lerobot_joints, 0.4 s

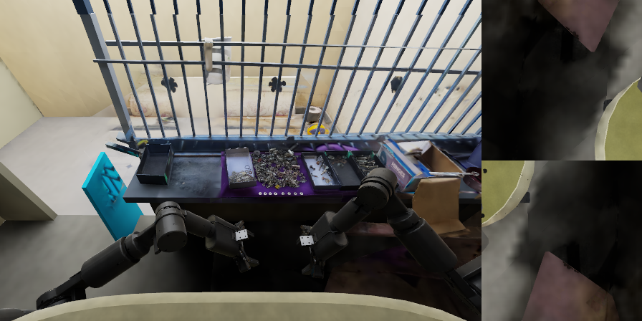R joints -61 67 58 -108 49 107 -44, 396 -202 122, 1 25 -97, 100 -1 0, 78. L joints -105 -96 149 -98 -25 72 20, 422 -49 122, 8 -64 -76, -99 -12 0, 78. Torso joints 185. Base. Camera 118 -1 812, 73 -1 -68, 0 -100 0
{"right_j1.pos": -61.3, "right_j2.pos": 67.2, "right_j3.pos": 58.2, "right_j4.pos": -107.6, "right_j5.pos": 49.0, "right_j6.pos": 107.4, "right_j7.pos": -44.0, "right_grip.pos": 100, "left_j1.pos": -105.3, "left_j2.pos": -95.5, "left_j3.pos": 149.4, "left_j4.pos": -97.5, "left_j5.pos": -24.9, "left_j6.pos": 71.8, "left_j7.pos": 20.4, "left_grip.pos": 100, "t1.pos": 185.0, "forward.pos": 0.0, "left.pos": 0.0, "turn_left.pos": 0.0}

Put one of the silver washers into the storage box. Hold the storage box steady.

{"right_j1.pos": -61.3, "right_j2.pos": 67.2, "right_j3.pos": 58.2, "right_j4.pos": -107.6, "right_j5.pos": 49.0, "right_j6.pos": 107.4, "right_j7.pos": -44.0, "right_grip.pos": 100, "left_j1.pos": -105.3, "left_j2.pos": -95.5, "left_j3.pos": 149.4, "left_j4.pos": -97.5, "left_j5.pos": -24.9, "left_j6.pos": 71.8, "left_j7.pos": 20.4, "left_grip.pos": 100, "t1.pos": 185.0, "forward.pos": 18.9, "left.pos": 4.8, "turn_left.pos": 0.0}
